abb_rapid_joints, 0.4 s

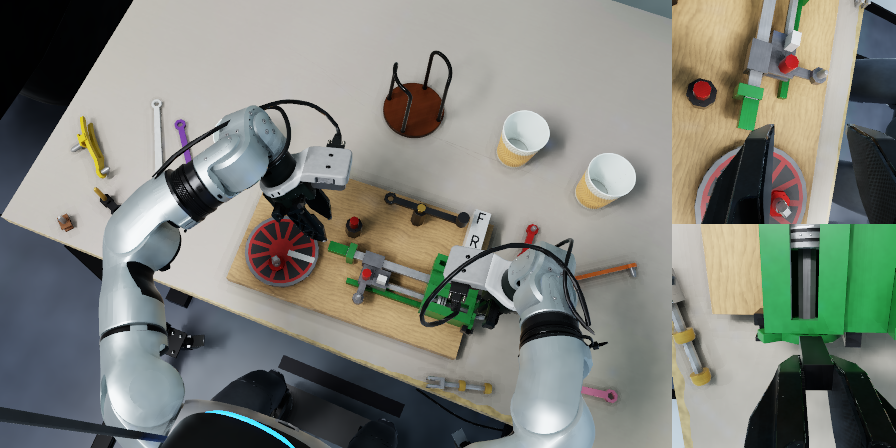R joints -103 -53 119 29 45 8 69, 312 -162 80, -14 16 -98, 99 8 -13, 11. L joints -79 48 -45 14 -21 62 -88, 299 81 164, -12 -62 -78, -90 -26 35, 35. Camera 61 -52 944, 30 14 -94, 43 -90 0
T_ROB_R: MoveAbsJ [-103.0,-53.4,118.7,28.7,44.7,8.3,69.1], vmax, fine, tool0;
T_ROB_R: g_MoveTo 10.6;
T_ROB_L: MoveAbsJ [-78.7,48.3,-44.7,13.9,-21.3,62.0,-87.5], vmax, fine, tool0;
T_ROB_L: g_MoveTo 35.0;

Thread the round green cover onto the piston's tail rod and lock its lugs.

T_ROB_R: MoveAbsJ [-108.7,-68.9,120.8,-2.2,40.5,17.8,44.5], vmax, fine, tool0;
T_ROB_R: g_MoveTo 0.0;
T_ROB_L: g_MoveTo 35.9;
